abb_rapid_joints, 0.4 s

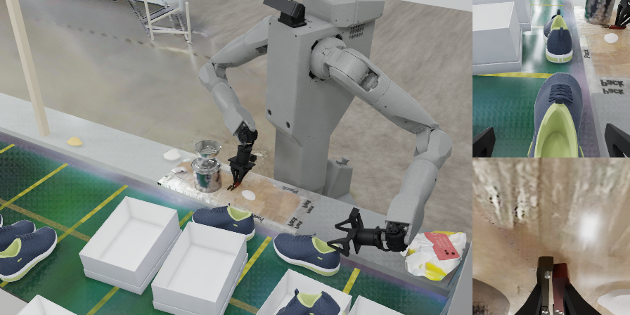R joints -26 -50 84 124 88 31 67, 284 -73 25, 30 9 -95, -43 90 -5, 17. L joints -44 36 36 -95 32 -14 81, 264 498 141, 47 -82 -32, -87 -50 0, 89. Camera 1258 1398 1351, -45 -69 -56, -84 55 0
T_ROB_R: MoveAbsJ [-25.9,-49.6,83.5,124.0,88.0,30.8,67.3], vmax, fine, tool0;
T_ROB_R: g_MoveTo 16.5;
T_ROB_L: MoveAbsJ [-44.5,36.1,35.9,-95.3,31.9,-13.5,81.2], vmax, fine, tool0;
T_ROB_L: g_MoveTo 89.3;

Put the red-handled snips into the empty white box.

T_ROB_R: MoveAbsJ [-25.5,-44.3,77.5,127.4,81.8,21.8,74.9], vmax, fine, tool0;
T_ROB_R: g_MoveTo 0.2;
T_ROB_L: g_MoveTo 90.0;
